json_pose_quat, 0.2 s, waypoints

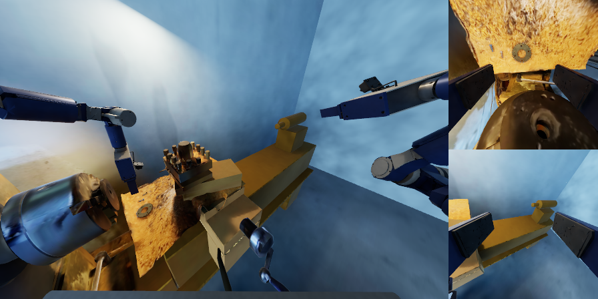R 517 -360 484, 94 1 -34, 12 -95 30, 86. L 522 401 156, -2 7 -100, -78 -62 -3, 86. Base. Camera 110 -2 555, 88 0 -48, 0 -100 0
{"right": {"position": [0.517, -0.360, 0.484], "rotation": [0.090, 0.808, 0.136, 0.565], "gripper": 0.086}, "left": {"position": [0.522, 0.401, 0.156], "rotation": [0.029, -0.900, 0.434, 0.025], "gripper": 0.086}, "base": [0.000, 0.000, 0.000]}

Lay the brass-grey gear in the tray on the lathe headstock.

{"left": {"position": [0.532, 0.400, 0.105], "rotation": [0.023, -0.900, 0.434, 0.025]}}
